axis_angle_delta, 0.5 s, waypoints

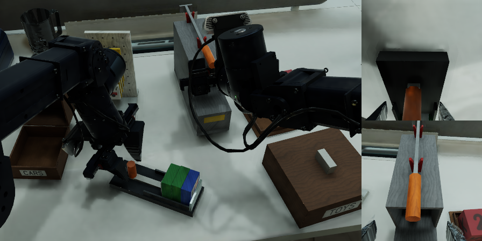R 483 -87 174, 90 9 -44, 10 -100 0, 59. L 374 89 47, -16 -27 -95, 87 -50 0, 45. Camera -37 54 602, 67 -10 -73, -14 -99 0

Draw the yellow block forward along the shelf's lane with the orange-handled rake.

right position: 0.0 0.0 0.0; rotation: 0.82 -0.56 -0.10 0.1; gripper: 6.0
left position: 0.5 1.8 6.3; rotation: 0.32 -0.71 -0.62 10.3
